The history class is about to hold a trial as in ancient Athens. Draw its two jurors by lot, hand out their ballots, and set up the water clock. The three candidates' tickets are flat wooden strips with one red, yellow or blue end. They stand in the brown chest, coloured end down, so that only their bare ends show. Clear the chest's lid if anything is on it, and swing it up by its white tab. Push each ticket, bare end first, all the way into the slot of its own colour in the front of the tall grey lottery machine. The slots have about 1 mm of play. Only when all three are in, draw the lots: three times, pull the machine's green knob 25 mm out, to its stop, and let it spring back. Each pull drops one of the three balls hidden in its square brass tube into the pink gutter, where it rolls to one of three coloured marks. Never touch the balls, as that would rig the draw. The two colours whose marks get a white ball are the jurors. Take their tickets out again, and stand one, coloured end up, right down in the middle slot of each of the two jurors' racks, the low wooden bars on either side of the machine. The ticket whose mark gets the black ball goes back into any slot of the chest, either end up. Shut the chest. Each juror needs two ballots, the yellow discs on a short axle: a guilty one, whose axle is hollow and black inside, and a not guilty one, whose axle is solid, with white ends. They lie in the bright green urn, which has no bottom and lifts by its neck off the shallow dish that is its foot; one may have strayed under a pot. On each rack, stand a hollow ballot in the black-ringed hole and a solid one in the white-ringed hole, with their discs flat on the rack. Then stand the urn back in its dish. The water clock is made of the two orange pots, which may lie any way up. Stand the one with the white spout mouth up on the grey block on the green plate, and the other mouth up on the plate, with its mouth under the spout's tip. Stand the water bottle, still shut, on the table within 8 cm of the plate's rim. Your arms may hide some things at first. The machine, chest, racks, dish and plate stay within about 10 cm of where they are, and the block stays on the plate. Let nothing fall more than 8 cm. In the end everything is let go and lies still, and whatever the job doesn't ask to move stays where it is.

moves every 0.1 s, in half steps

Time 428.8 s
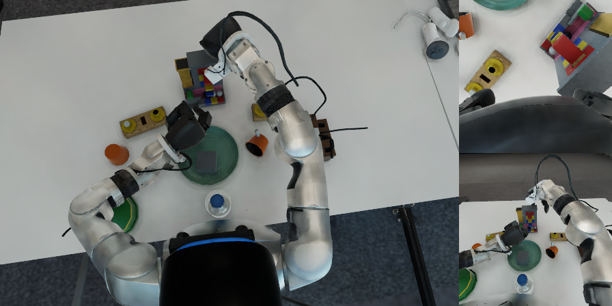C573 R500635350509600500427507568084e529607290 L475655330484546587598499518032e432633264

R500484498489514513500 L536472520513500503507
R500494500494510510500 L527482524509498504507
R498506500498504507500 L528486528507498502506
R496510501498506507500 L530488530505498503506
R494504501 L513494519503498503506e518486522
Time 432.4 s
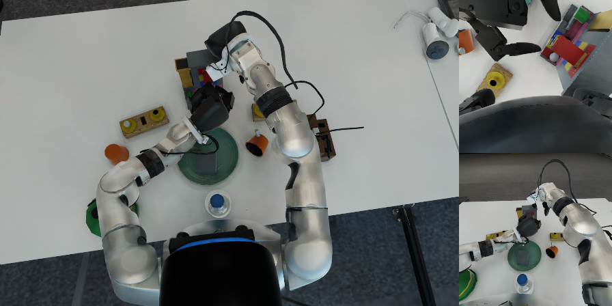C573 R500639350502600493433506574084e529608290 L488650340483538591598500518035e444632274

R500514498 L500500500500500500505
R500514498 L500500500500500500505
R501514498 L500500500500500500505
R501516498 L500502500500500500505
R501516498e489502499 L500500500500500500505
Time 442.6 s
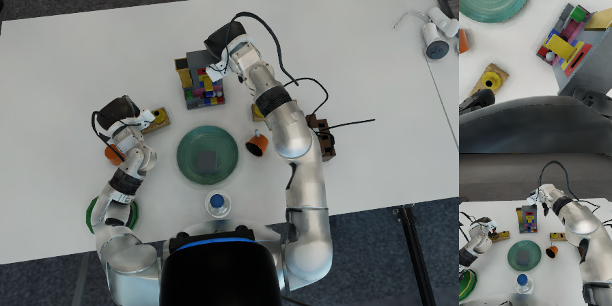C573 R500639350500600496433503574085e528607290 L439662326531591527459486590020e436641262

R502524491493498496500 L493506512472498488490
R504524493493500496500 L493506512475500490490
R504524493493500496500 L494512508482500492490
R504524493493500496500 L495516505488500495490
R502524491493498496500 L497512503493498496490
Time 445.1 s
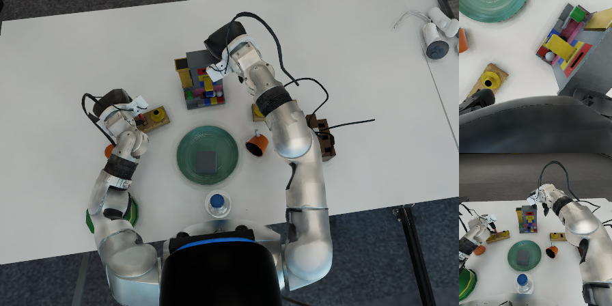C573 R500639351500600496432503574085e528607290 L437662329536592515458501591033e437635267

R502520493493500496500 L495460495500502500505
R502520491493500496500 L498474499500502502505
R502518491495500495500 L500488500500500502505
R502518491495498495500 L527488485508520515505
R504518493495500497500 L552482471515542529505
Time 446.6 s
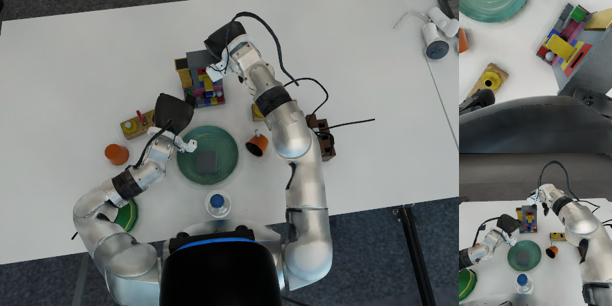C573 R500639350500600496432503574085e528607290 L469657327495593536563475573034e433634264

R504518493493500496500 L566520527521560542505
R504520493493500496500 L563522530521560542505
R502520493493500496500 L559528537521558542506
R502522493493500496500 L553532547520556540506
R502522493493500496500 L544538553517550537506
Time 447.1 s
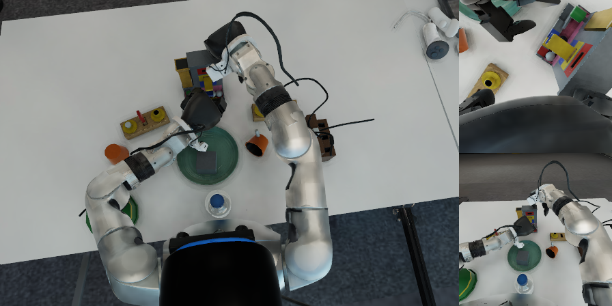C573 R500639350500600496432503574085e528607290 L483660334490583555592487536035e439631272

R502520491495500495500 L534540555514544534505
R502518491495500497500 L512528538508524523505
R500520492493500498500 L493516520503506512505
R504520493493500496500 L489504507499498502505
R504520493493500496500 L499498502500500500505
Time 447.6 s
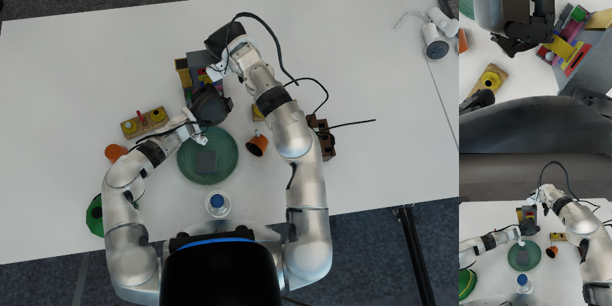C573 R500639350500600496433503574085e528607290 L487666341489578562599500517035e448630277

R502520491493498496500 L500498502500500498505
R502520493493500496500 L501496504500498498505
R502520493493500496500 L500498502500498498505
R502520493493500496500 L500498502500498500505
R502520491493498498500 L500498502500500498505
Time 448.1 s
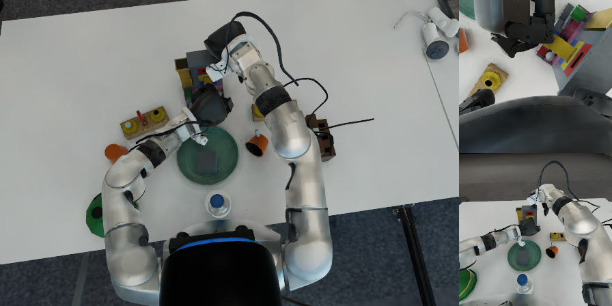C573 R500639351500600496433503574085e528607290 L487666341489578562599500517035e448630277

R502520491495500497500 L500498502500500498505
R502520491493500498500 L500498500500500498505
R502520493493500496500 L502498500500500500505
R504520493493500496500 L502498500500500500505
R502520493493500496500 L498500500500500500505
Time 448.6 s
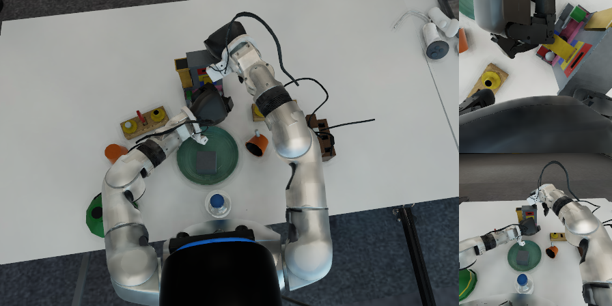C573 R500639350500600496433503574085e528607290 L487665341490578562599500517035e448630277

R502520491493500496500 L500500500500500500505
R505518495493500496500 L500500500500500500505
R502520491493498496500 L498500500500500500505
R504518493495500497500 L500500500500500500505
R502520491495500497500 L500500500500500500505
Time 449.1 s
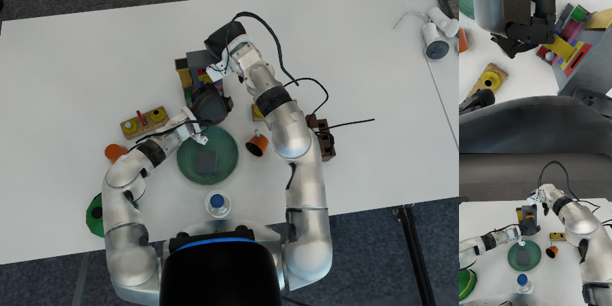C573 R500639351500600496432503574085e528607290 L487665341490578562599500517035e448630277

R502520493493500496500 L498500500500500500505
R504520493493500496500 L500500500500500500505
R502520493493500496500 L500500500500500500505
R500520492493498496500 L500500500500500500505
R505518495493500496500 L500500500500500500505
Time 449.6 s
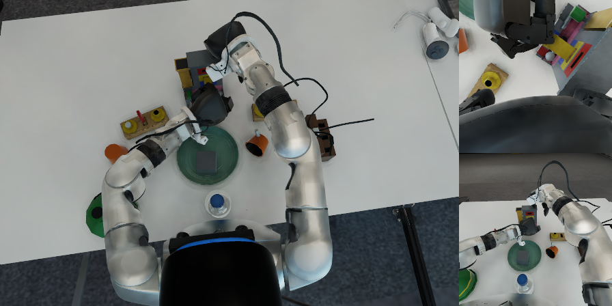C573 R500639351500600496433503574085e528607290 L487665341490578562599500517035e448630277

R502518491493500496500 L500500500500500500505
R502518491495500497500 L500500500500500500505
R502518491495500497500 L500500500500500500505
R504518493495500495500 L500500500500500500505
R505520495493500496500 L500500500500500500505
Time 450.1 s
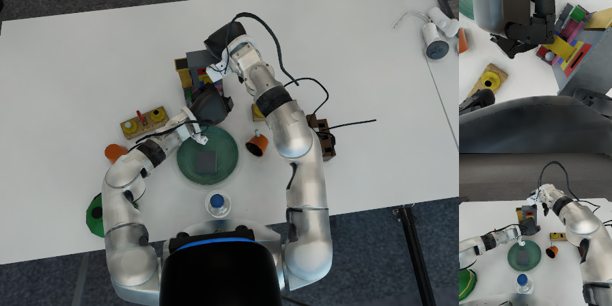C573 R500639350500600496433503574085e529607290 L487665341490578562599500517035e448630277

R504520493493500496500 L500500500500500500505
R502520493493500496500 L498500500500500500505
R502520491493498496500 L500500500500500500505
R504520493493500496500 L500500500500500500505
R502520491493498498500 L500500500500500500505
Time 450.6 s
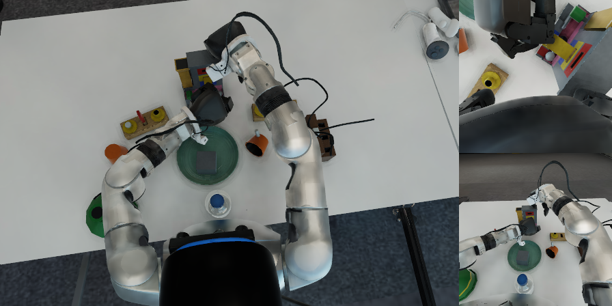C573 R500639351500600496433503574085e528607290 L487665341490578562599500517035e448630277

R502522491493500496500 L500500500500500500505
R502522491493500496500 L498504515506498500505
R504520493495500495500 L495506528511498501505
R502520493493500496500 L491504537509498504505
R504520493493500496500 L485502539507498504505
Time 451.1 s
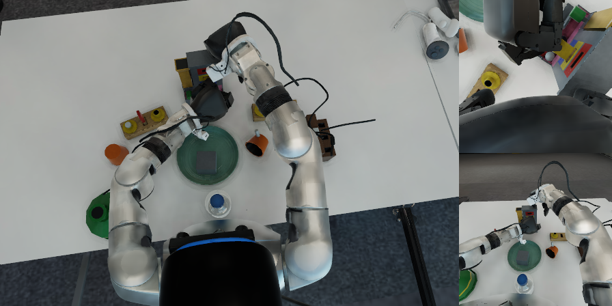C573 R500639351500600496433503574085e528607290 L488665345490575565598498518035e453630278

R504520493493500496500 L487504524501500506505
R502520491493498498500 L488506509499500504505
R504520493495500497500 L492504502499500504505
R504520493495500495500 L500504498500500502505
R504520493493500496500 L500504500500500502463
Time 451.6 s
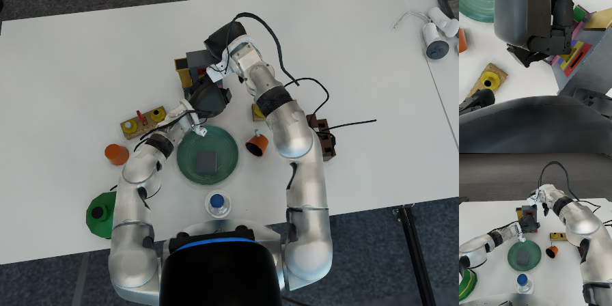C573 R500639351500600496432503574085e529607290 L486666348489575565598499518035e456630279

R504520493493500496500 L502502500500502502463
R502520491493500496500 L498504499500500502476
R502520491493500496500 L500504498500500502483
R504520493493500496500 L498502499500500502483
R504520493493500496500 L498504499500500502483
